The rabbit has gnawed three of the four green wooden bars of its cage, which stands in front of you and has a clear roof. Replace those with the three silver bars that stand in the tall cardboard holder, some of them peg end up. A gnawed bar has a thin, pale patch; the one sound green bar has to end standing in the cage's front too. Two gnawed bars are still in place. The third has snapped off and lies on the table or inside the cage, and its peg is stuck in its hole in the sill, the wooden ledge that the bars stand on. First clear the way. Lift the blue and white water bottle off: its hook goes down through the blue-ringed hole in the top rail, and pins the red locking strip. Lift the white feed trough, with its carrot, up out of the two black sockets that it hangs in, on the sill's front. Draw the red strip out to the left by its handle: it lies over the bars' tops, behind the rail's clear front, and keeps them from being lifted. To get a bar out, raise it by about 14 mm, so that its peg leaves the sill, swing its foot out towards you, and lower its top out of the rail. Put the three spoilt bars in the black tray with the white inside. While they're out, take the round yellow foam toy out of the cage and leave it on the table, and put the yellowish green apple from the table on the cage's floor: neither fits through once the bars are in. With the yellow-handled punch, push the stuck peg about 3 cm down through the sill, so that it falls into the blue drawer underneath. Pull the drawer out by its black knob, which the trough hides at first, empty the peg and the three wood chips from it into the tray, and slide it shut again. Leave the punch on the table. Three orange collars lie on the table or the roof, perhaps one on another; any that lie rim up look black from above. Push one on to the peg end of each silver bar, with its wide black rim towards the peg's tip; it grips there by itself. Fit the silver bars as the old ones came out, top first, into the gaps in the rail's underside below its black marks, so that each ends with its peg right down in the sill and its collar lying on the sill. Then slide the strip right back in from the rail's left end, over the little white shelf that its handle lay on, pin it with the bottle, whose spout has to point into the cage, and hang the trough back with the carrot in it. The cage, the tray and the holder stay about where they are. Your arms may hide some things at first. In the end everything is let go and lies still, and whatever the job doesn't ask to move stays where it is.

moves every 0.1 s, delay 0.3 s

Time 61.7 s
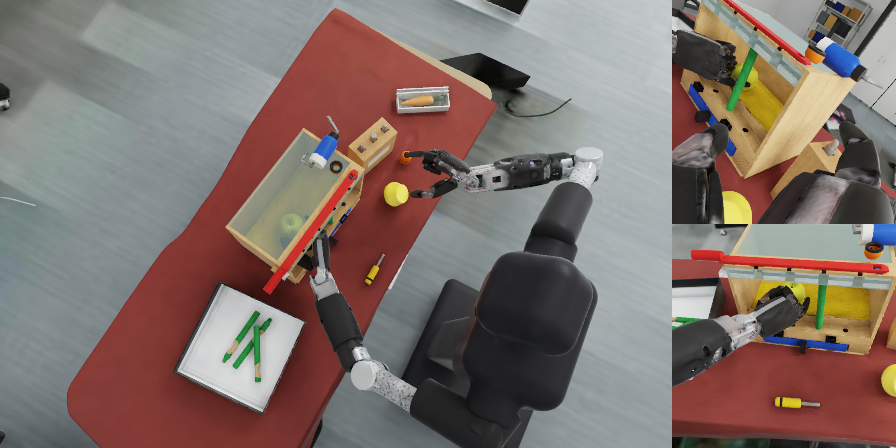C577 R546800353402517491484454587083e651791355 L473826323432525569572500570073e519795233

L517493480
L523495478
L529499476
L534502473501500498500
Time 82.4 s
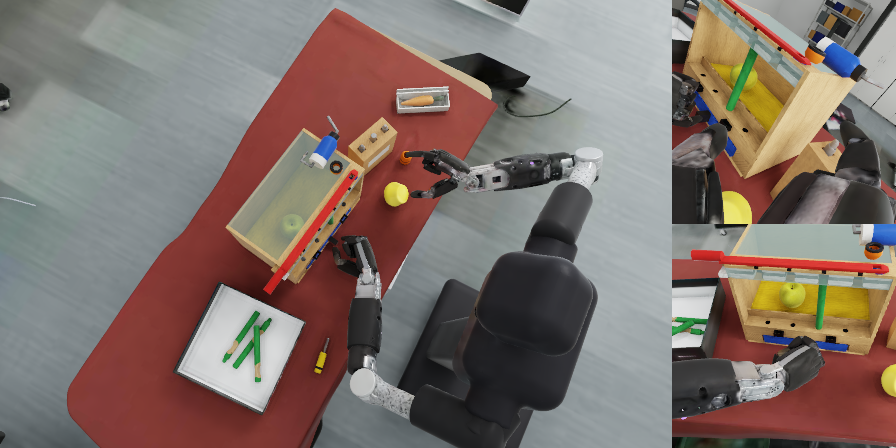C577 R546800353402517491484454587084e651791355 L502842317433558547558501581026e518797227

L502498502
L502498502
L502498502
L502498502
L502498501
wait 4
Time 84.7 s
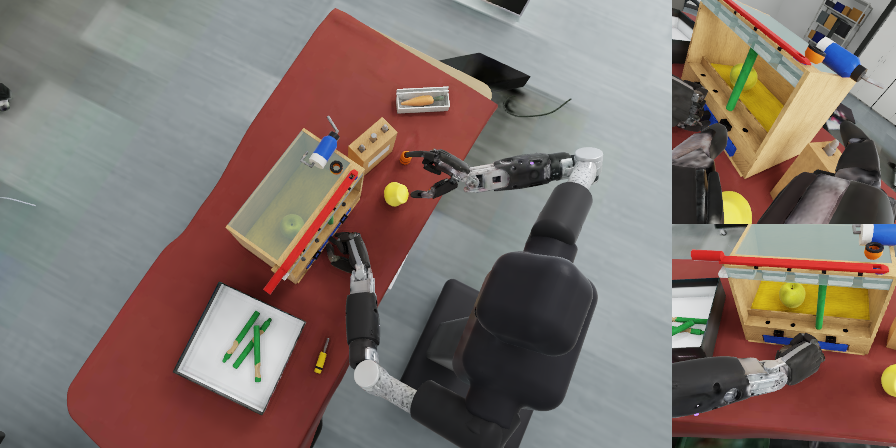C577 R546800353402517491484454587084e651791355 L497846320433557548558500582019e521798232

L500500500499500500492
hold
hold
hold
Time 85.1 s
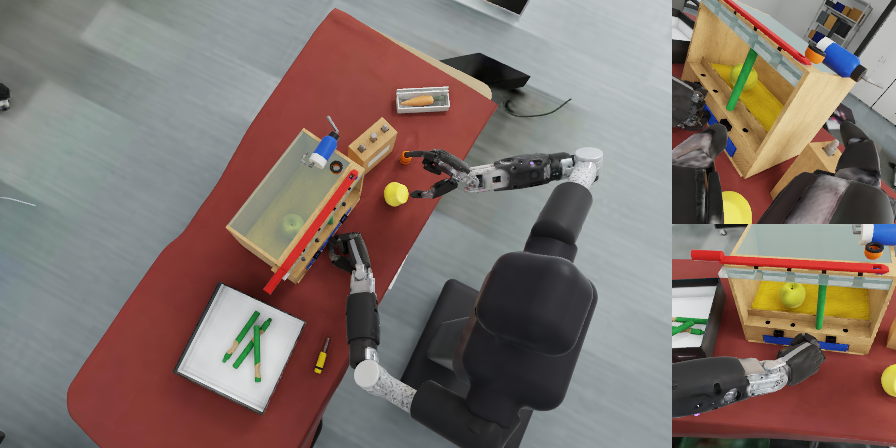C577 R546800353402517491484454587084e651791355 L498846320433557548558500582013e521798231

L508501494
L516501489
L525501481
L531501477
L533500475
L532498475
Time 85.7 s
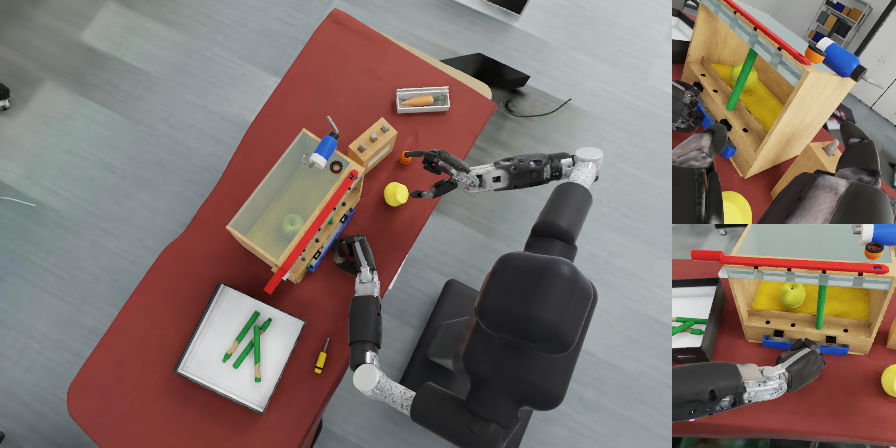C577 R546800353402517491484454587085e651791355 L502846317433557547558500582013e520799228

L524486479
L517474484
L509470470501499502492
L505472455502497502492
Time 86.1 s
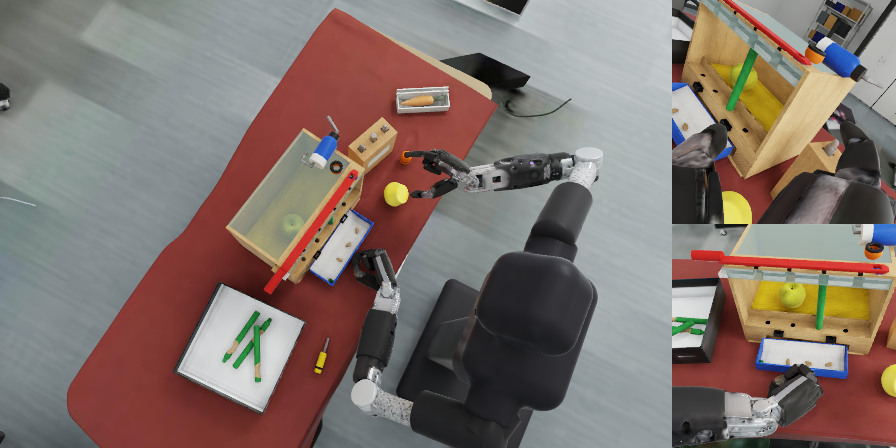C577 R546800353402517491484454587085e651791355 L516845308433558547558500582013e519799219

L499476445502495500492
L495474445502495498492e503484442
L488474445503495495492e508479439
L485474446504494493492
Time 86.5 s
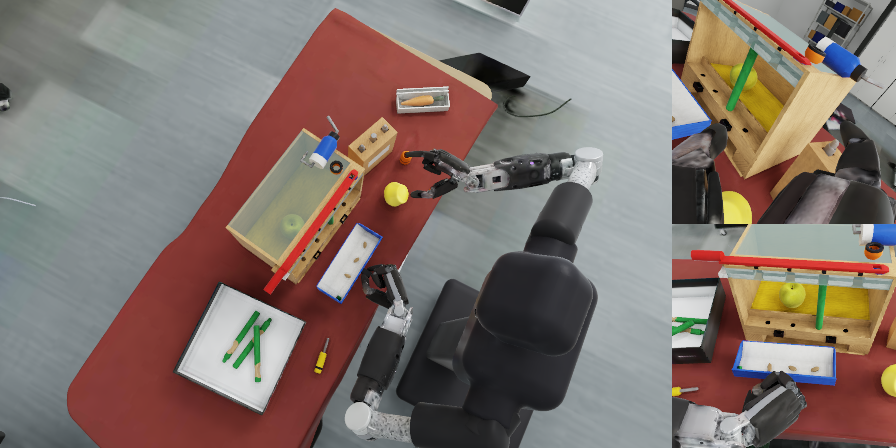C577 R546800353402517491484454587085e651791355 L520833293431556546555499583013e516794206

L478473449505493491492
L472472451506494489492
L463474456506493488492
L458476460506493486492
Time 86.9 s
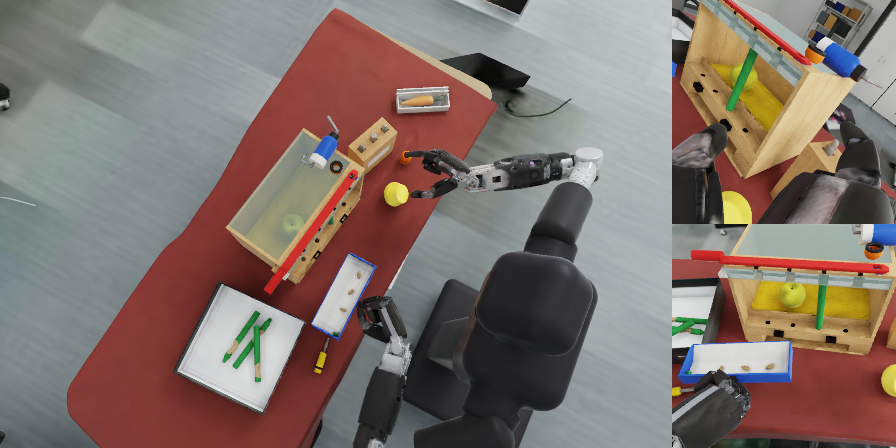C577 R546800353402517491484454587085e651791355 L515822272433560544549490587013e518783183

L449481471507493485492
L442486479506493484492
L440494493506495484492
L439498504507496486492
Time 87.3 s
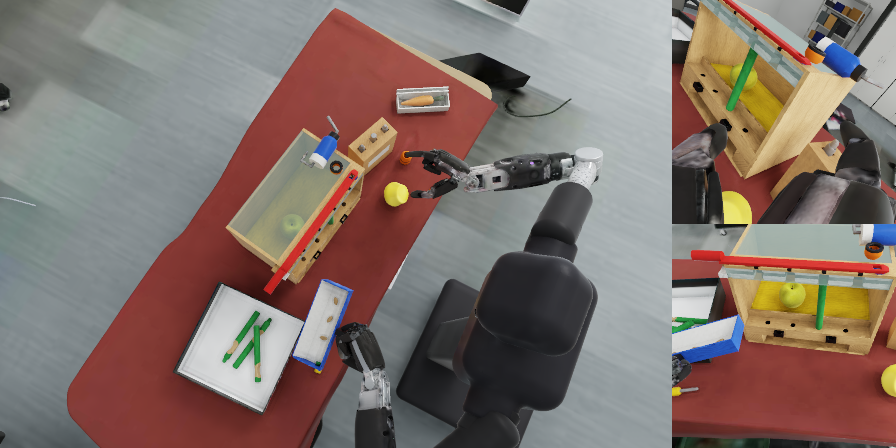C577 R546800353402517491484454587085e651791355 L500812256444569546537471588013e524767167

L443505516506497487492
L445508523505498488492
L450510527507498488492e479532542
L452510527509496489492e482529546
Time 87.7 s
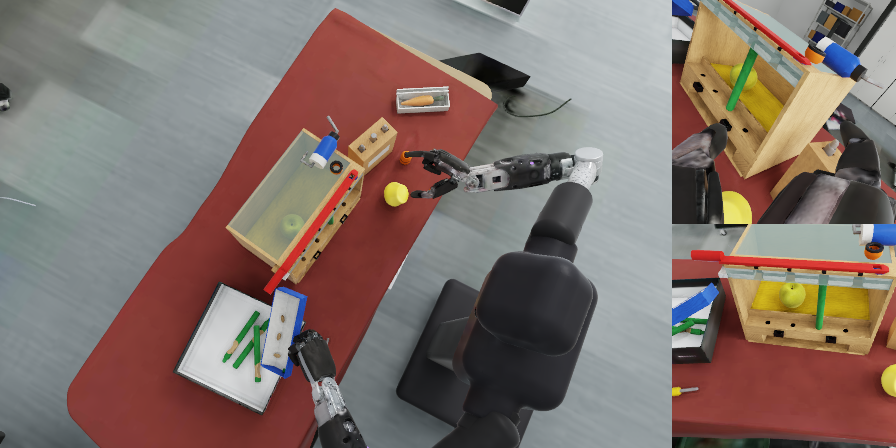C577 R546800353402517491484454587085e651791355 L475811253459577548522457588013e522769170

L465503511517492488492
L476493496523487488492
L481492484523485488492
L484492483523486488492
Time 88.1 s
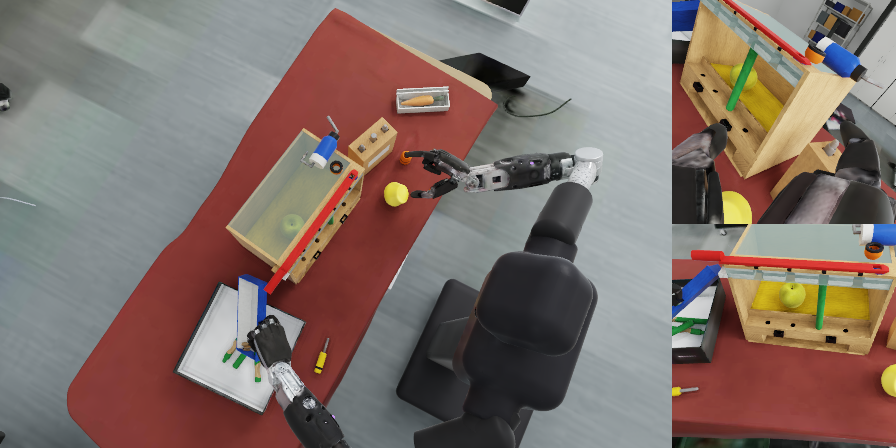C577 R546800353402517491484454587085e651791355 L455815262471577556508444582013e515780185

L485494482523486489492
L486496482522486489492
L488498481522486488492
L489499481523486488492
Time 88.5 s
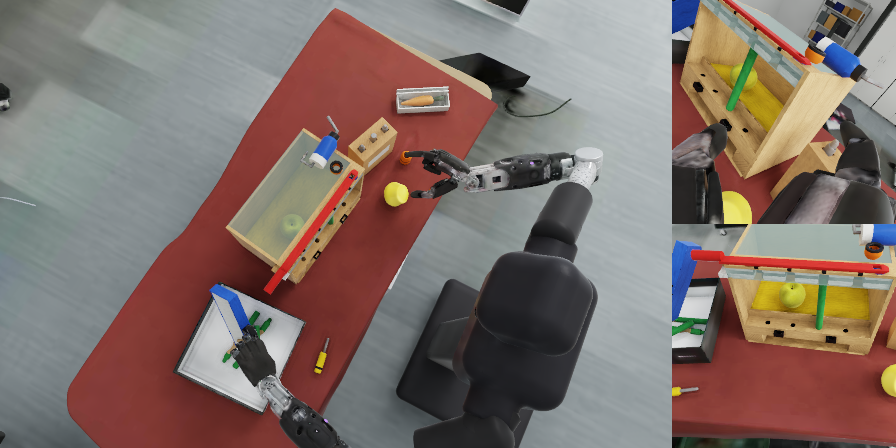C577 R546800353402517491484454587085e651791355 L447811257470560574481420557013e517785186

L490501481523486488492
L490501481523486489492
L492504479523486489492
L493508477523486488492
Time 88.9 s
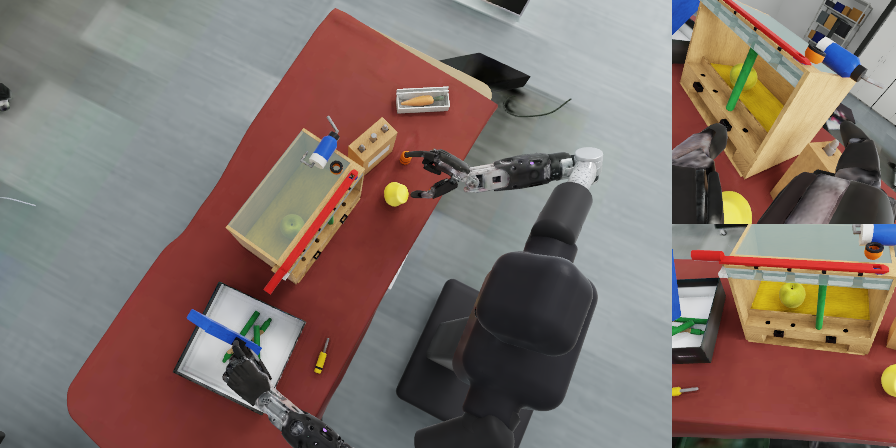C577 R546800353402517491484454587085e651791355 L442809249462538584457412521013e520791185

L494511476523486488492
L495512476523486488492
L495513476523486488492
L495513476522486488492
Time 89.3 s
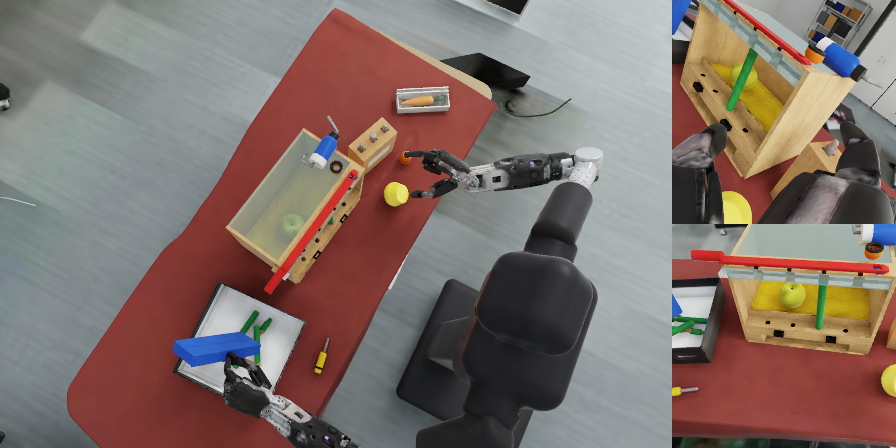C577 R546800353402517491484454587085e651791355 L438811240449516585442421480013e525798185

L497508486512492493492
L500503496503498499492e504507504
Le502504503
hold
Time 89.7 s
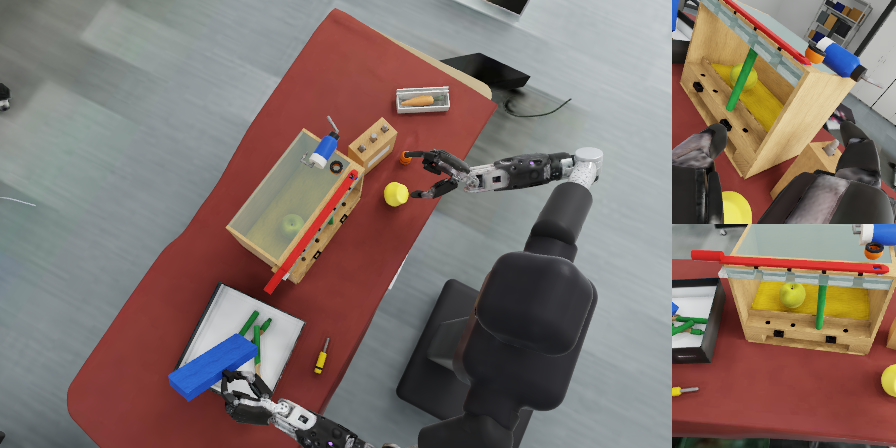C577 R546800353402517491484454587085e651791355 L436815231435501576438442447013e529804186

hold
hold
hold
hold
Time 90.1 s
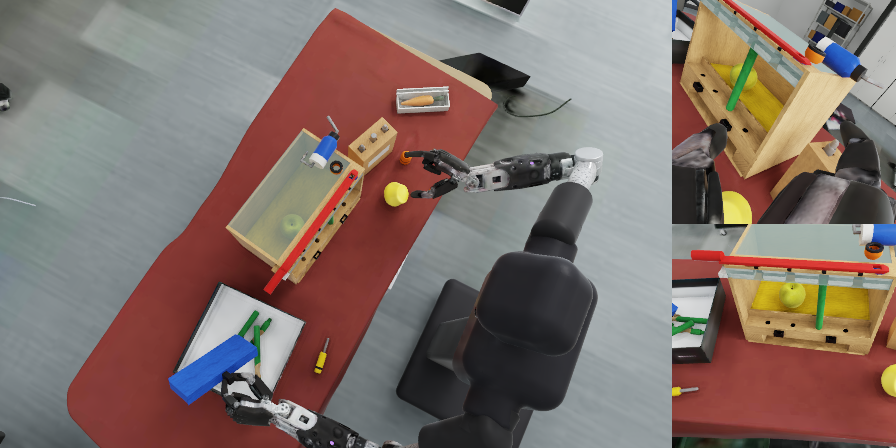C577 R546800353402517491484454587085e651791355 L436816231434500575438443446013e529804187

L503493516485509508492
L507486531469518515492
L508482535465521518492
L509483535465521519492
L511491532464521518492
L513496529465521518492
L516501527465521518492
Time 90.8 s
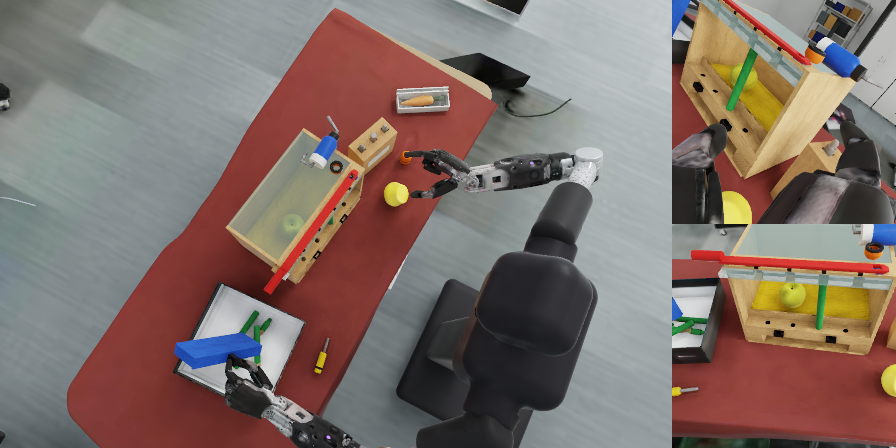C577 R546800353402517491484454587085e651791355 L439812243453522585445417491013e524798185

L517502527465521518492
L520506526465521519492
L522509526465521519492
L529504508472518518492
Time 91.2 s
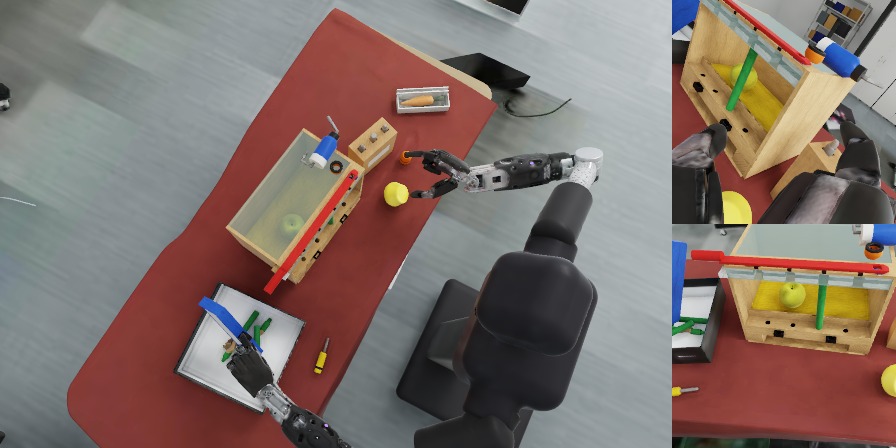C577 R546800353402517491484454587085e651791355 L446812255469557576475418551013e518788185

L534495491479515518492
L540492475485511518492e517481460
L547489471490510518492e524478456
L553493479490510519492
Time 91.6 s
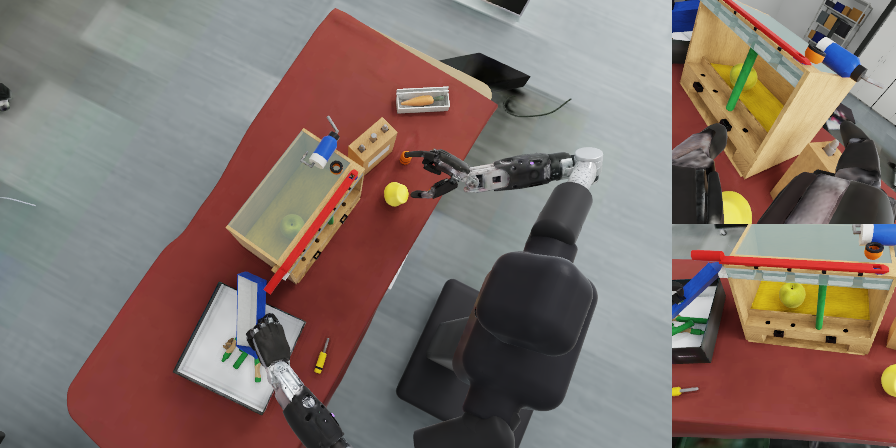C577 R546800353402517491484454587085e651791355 L458814262469578554515448584013e516780184

L557496492490510519492
L556502510492509517492
L552506522493508516492
L548510534495508513492
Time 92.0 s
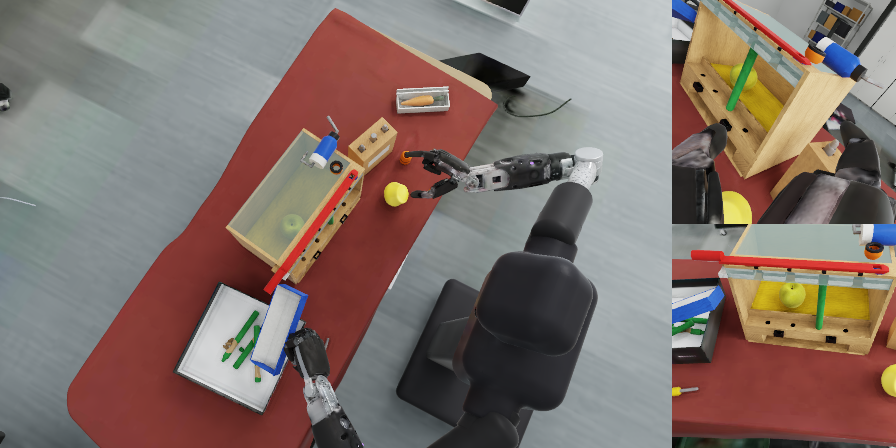C577 R546800353402517491484454587085e651791355 L478811254454575547541471587013e523771170

L543511541497507511492
L539514546498505510492
L536517549499505509492
L531521551500504507492e492543549
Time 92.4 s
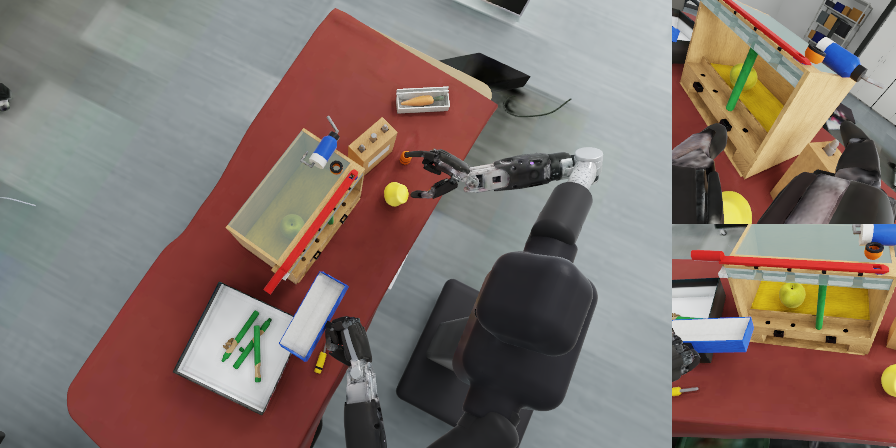C577 R546800353402517491484454587085e651791355 L499814263443569545554491583013e522774172

L527524551501503505492e498542551
L524529550501501504492
L520531549501500504492
L513534543503499502492
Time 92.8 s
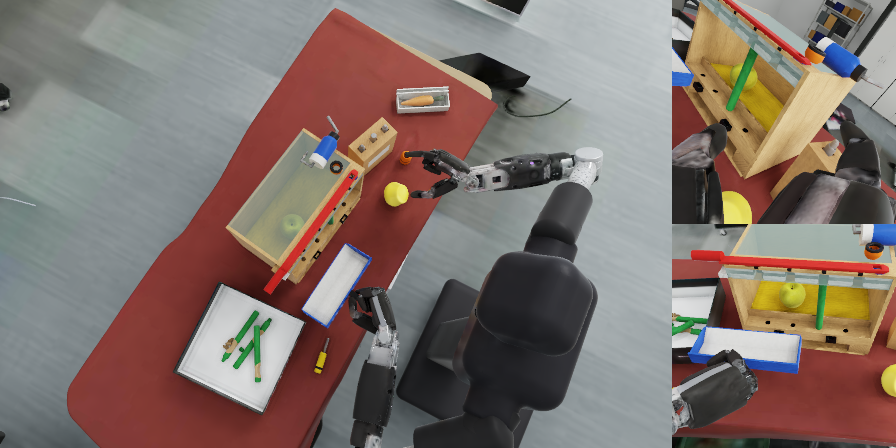C577 R546800353402517491484454587085e651791355 L513823283437562546559500580013e518790190

L507537537503498500492
L499533524
L493525513
L493513505
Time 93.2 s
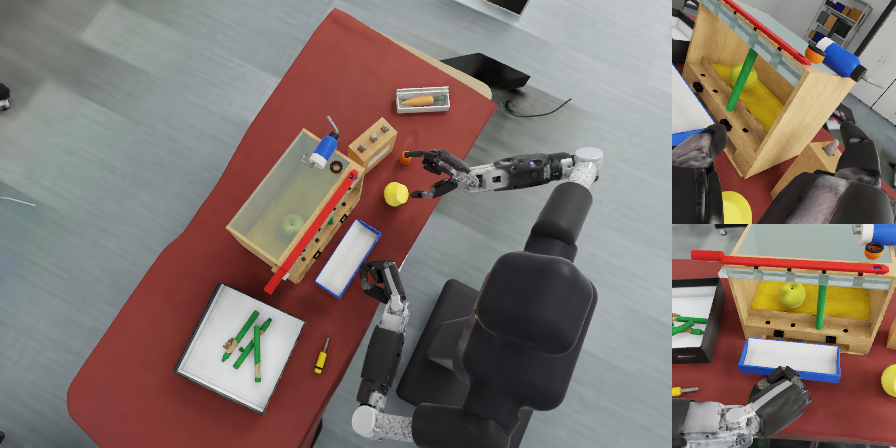C577 R546800353402517491484454587085e651791355 L519837301434558547559501581013e520802208

L499503502
hold
hold
hold
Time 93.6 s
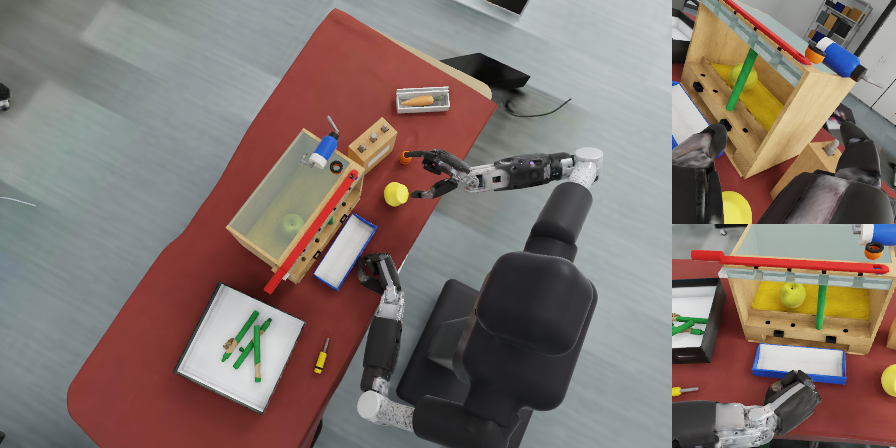C577 R546800353402517491484454587085e651791355 L517845306434558547558500581013e523806215

L497501502502502501492
L495502504503504502492
L493501504502504502492
L492500505502503501492
L492500504
L492500504
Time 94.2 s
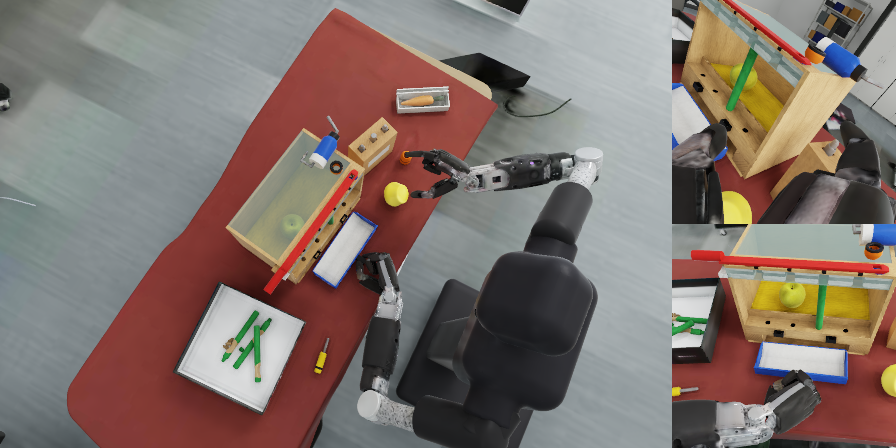C577 R546800353402517491484454587085e651791355 L517846307435556551561499579013e523806215

L493499505
L493499505
L496499503
L498499502
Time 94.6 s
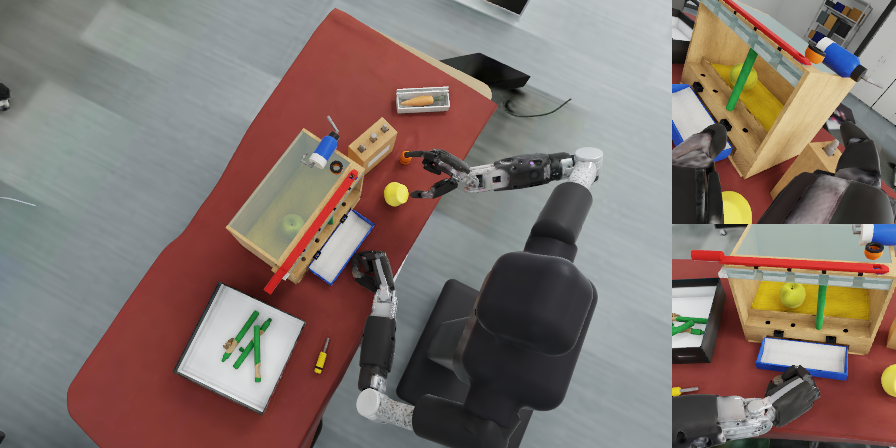C577 R546800353402517491484454587085e651791355 L514846309436555553563498578013e523805216

L499499501
hold
hold
hold
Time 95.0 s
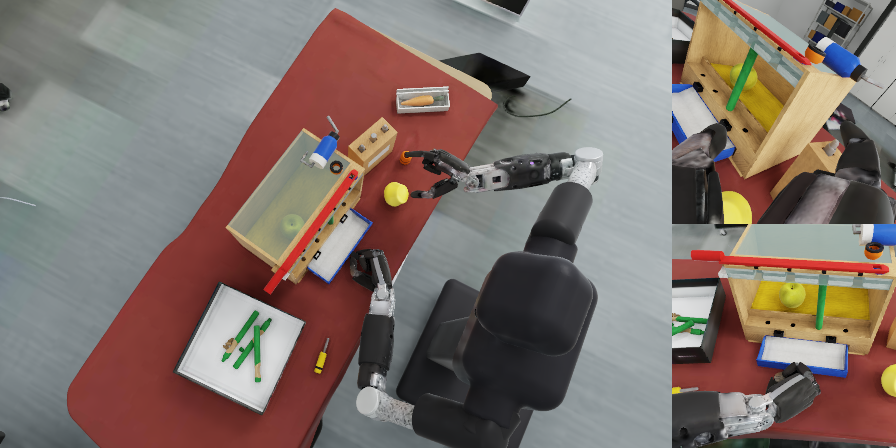C577 R546800353402517491484454587085e651791355 L513846310436555553563498578013e523805217

hold
L495499504
L490501507
L481501513
L475500518
L474499519
L476499518
L483500513
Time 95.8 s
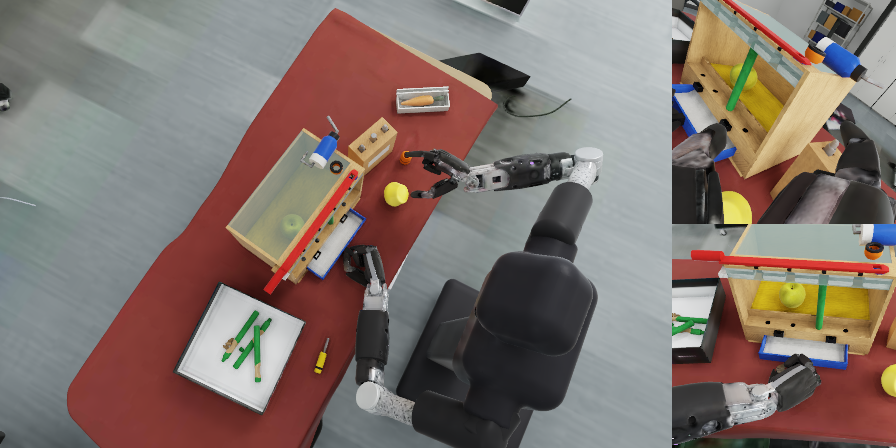C577 R546800353402517491484454587085e651791355 L507846314436555554563498578013e523804221

L489500508
L495500504
hold
hold
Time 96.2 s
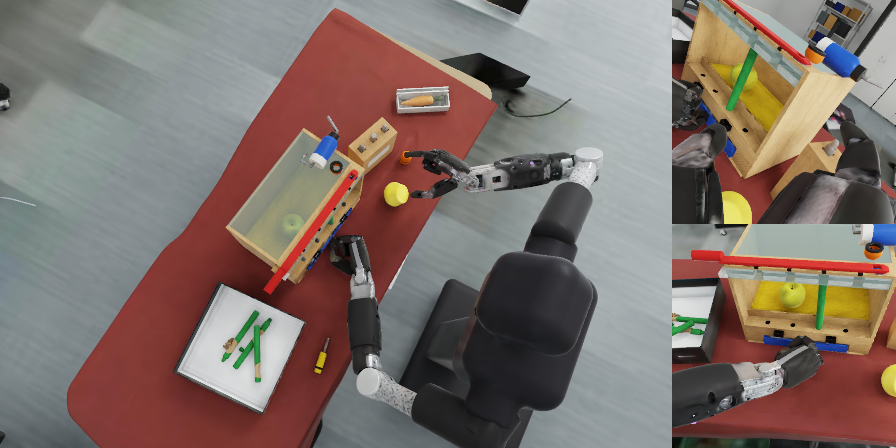C577 R546800353402517491484454587085e651791355 L498846320436555554563498578013e523803228

hold
R498502521494498496460 L500500500500500500522
R497505542488495492460 L500500500500500500522
R496504551488495491475 L505492496500500500510
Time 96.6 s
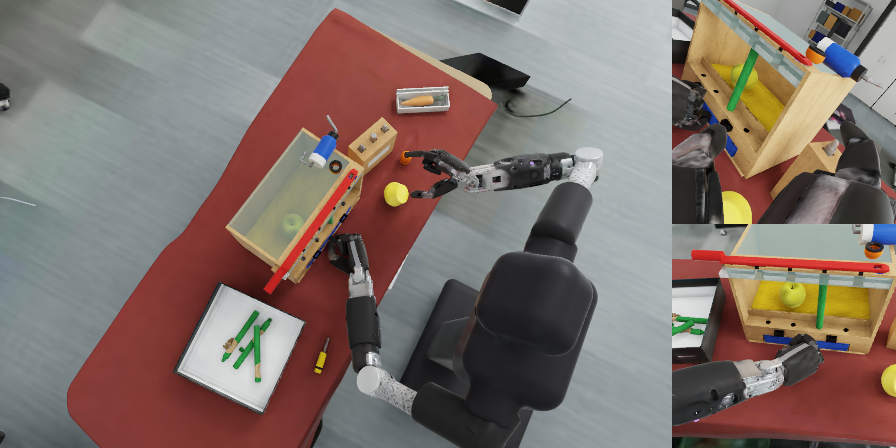C577 R546800353402517491484454587085e651791355 L498846320436555554563498578013e523802229

R496504551488495491494 L511484491500500500505
R496503551488494491500 L511480483504500493500
R496503552487495491500 L510479477507500486500
R494504549488496492500 L503482474511501479500
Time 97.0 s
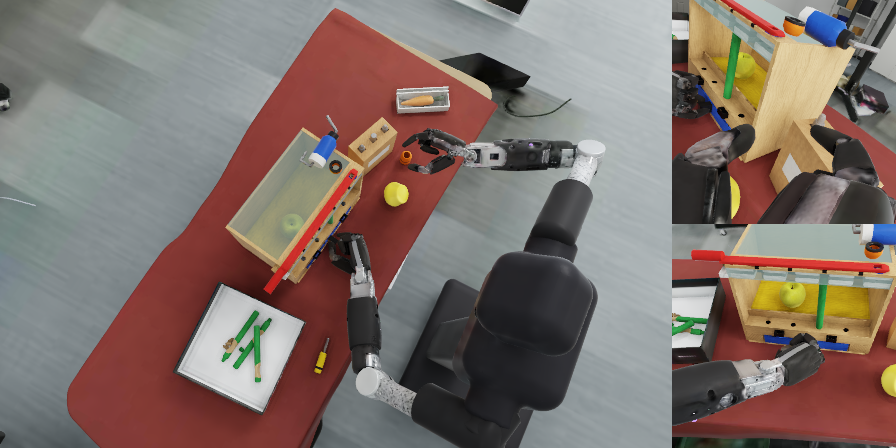C577 R545802369405526480473472592041e648787358 L499843320436554554563498578022e522802227

R492506546489495492500 L499485474514502473500
R486510525493497495500 L496487472514500471500
R480513505497500498500 L497487472514500471500
R487510497 L497487473514501471500
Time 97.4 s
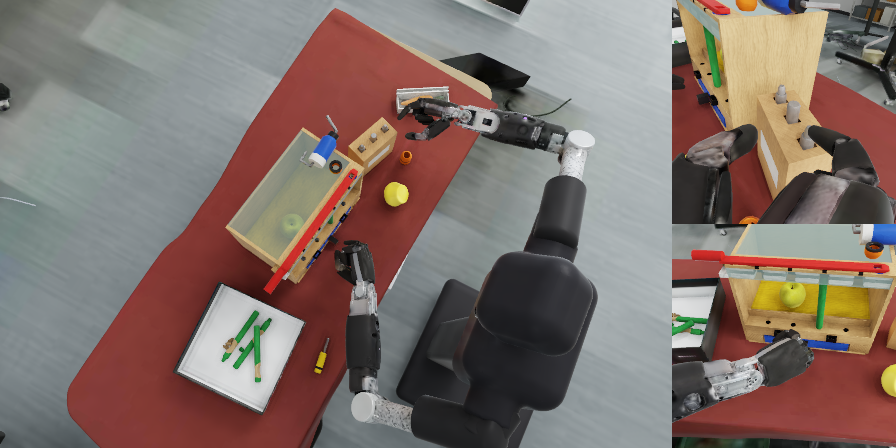C577 R543804390412533466462495592039e640785363 L503835312452561563561471574022e520802214

R496502499 L497487473515501471500
L497487474515501471500
L497488474514501471500
L498487474514501471500
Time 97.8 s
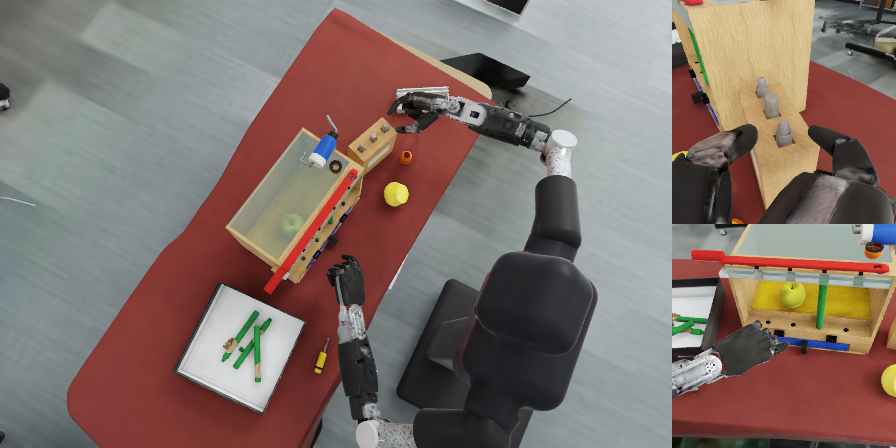C577 R538808393414534463461500592039e633789365 L502828301481560578540432562022e523804201

L498488474515500471500
L498487474515500471500
L499487474514501471500
L498487474515501471500
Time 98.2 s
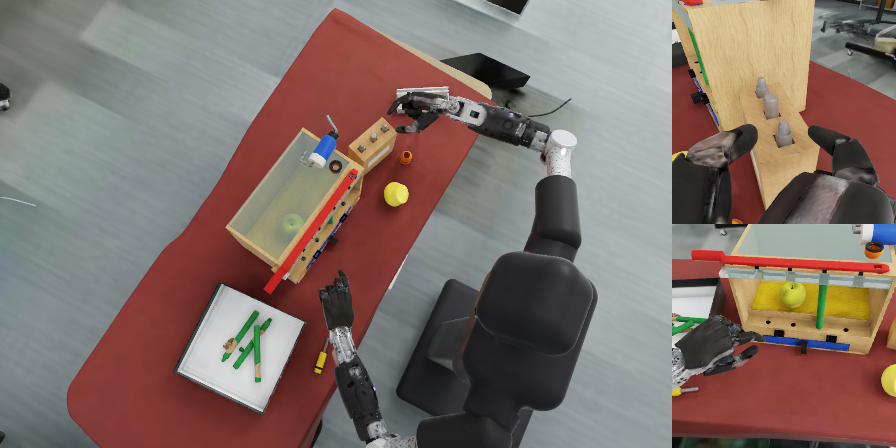C577 R537808393414534463461500592039e633789365 L502821291507543590506410543022e529806192

L498488475515501471500
L499488475514502471500
L500487475514502471500
L499488475514501472500
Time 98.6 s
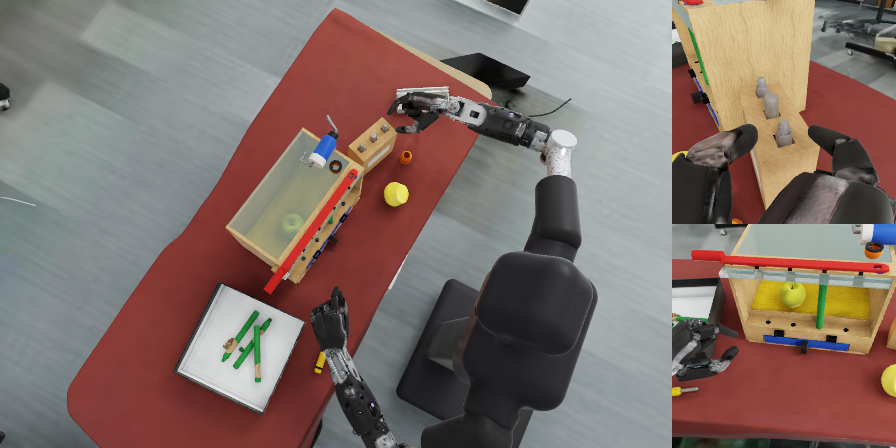C577 R537808393414534463461500592039e633789365 L501815281522514597465409521022e535808185

L500488475515501472500
L500487475515502471500
L500487475514502471500
L500487475514502471500e520501487
